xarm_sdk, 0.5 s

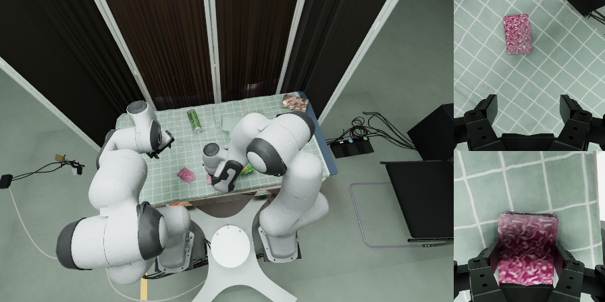R 281 35 22, 0 1 -100, -99 14 0, 55. L 356 266 233, -1 0 -100, -69 73 0, 64. Camera -164 -11 1188, 46 -2 -89, -8 -100 -2
right.set_servo_cartesian([281.1, 34.7, 21.6, 179.8, 0.3, -98.2])
right.set_gripper_position(549)
left.set_servo_cartesian([355.6, 265.7, 233.1, 179.8, -0.4, -136.7])
left.set_gripper_position(642)

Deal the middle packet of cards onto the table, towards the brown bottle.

right.set_servo_cartesian([281.4, 35.0, 57.2, 179.8, 0.3, -98.2])
right.set_gripper_position(150)
left.set_servo_cartesian([355.8, 265.9, 233.3, 179.8, -0.5, -136.7])
